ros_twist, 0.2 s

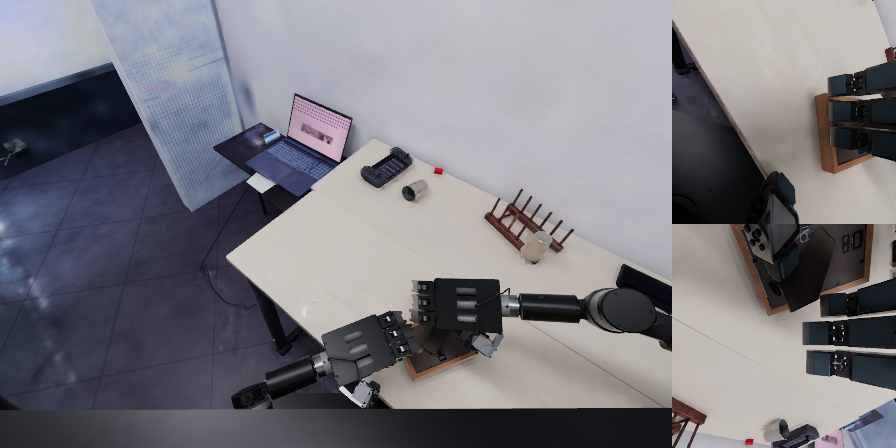R 364 -266 91, 39 -34 -86, -71 -70 -4, 31, tips -107 -64 132, -113 -116 127, -75 -118 128, -54 -138 121. L 264 -110 45, 9 -8 -99, 84 -52 12, 70, tips -112 56 137, -127 134 132, -103 155 132, -77 173 130. Base. Camera 40 1 812, 65 -1 -76, 0 -100 1

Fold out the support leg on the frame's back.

right_twist: {linear: {x: 0.004, y: -0.004, z: 0.001}, angular: {x: -0.01, y: -0.01, z: -0.02}}
right_gripper: {position: 0.030}
right_thumb: {thumb_x: 0.000, thumb_y: 0.000, thumb_z: 0.000}
right_index: {index_x: 0.000, index_y: 0.000, index_z: 0.000}
right_middle: {middle_x: 0.000, middle_y: 0.000, middle_z: 0.000}
right_ring: {ring_x: 0.000, ring_y: 0.000, ring_z: 0.000}
left_twist: {linear: {x: -0.007, y: 0.014, z: 0.008}, angular: {x: 0.00, y: 0.00, z: 0.00}}
left_gripper: {position: 0.069}
left_thumb: {thumb_x: 0.000, thumb_y: 0.000, thumb_z: 0.000}
left_index: {index_x: 0.000, index_y: 0.000, index_z: 0.000}
left_middle: {middle_x: 0.000, middle_y: 0.000, middle_z: 0.000}
left_ring: {ring_x: 0.000, ring_y: 0.000, ring_z: 0.000}
cmd_vel: {linear: {x: 0.000, y: 0.000}, angular: {z: 0.00}}
